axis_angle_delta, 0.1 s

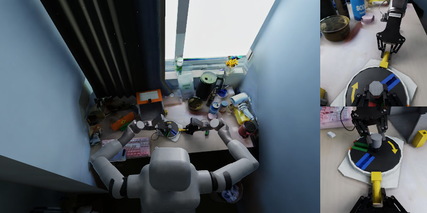R 427 -163 20, 13 80 -58, 99 -16 -1, 16. L 445 -43 60, 14 -86 -50, -99 -16 0, 26. Camera -105 27 1335, 50 -1 -87, -5 -100 -2

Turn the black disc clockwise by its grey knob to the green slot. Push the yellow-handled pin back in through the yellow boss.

right position: 0.0 0.2 0.1; rotation: 0.77 -0.45 0.46 0.4; gripper: 0.0
left position: 0.0 0.0 -0.1; rotation: -0.73 0.14 0.67 0.1; gripper: 1.5
